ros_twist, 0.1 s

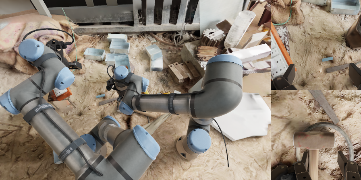R 329 116 118, 3 7 -100, 94 -34 0, 52. L 371 371 408, 46 2 -89, 3 -100 0, 88. Camera -146 21 1004, 52 0 -85, -4 -100 -3

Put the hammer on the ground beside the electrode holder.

right_twist: {linear: {x: -0.062, y: -0.055, z: -0.121}, angular: {x: 0.00, y: 0.00, z: -0.05}}
right_gripper: {position: 0.052}
left_twist: {linear: {x: 0.000, y: 0.000, z: 0.000}, angular: {x: 0.00, y: 0.00, z: 0.00}}
left_gripper: {position: 0.088}
